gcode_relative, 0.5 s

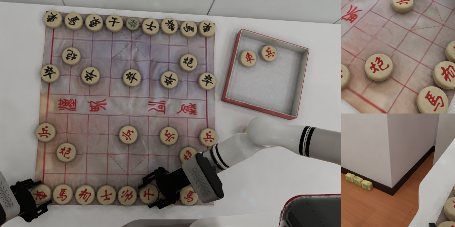R 98 165 22, -40 71 -57, 87 49 1, 45. L 103 421 23, 21 -37 -91, -87 -50 0, 45. Camera 153 209 870, 17 -11 -98, -1 -99 11

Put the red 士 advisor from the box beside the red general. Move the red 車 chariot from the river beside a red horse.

T1 G91 G1 X-0.3 Y0.7 Z-0.4 A0.0 B0.0 C0.0 S39.3
T2 G91 G1 X-0.5 Y0.2 Z-0.3 A0.0 B0.0 C0.0 S38.3
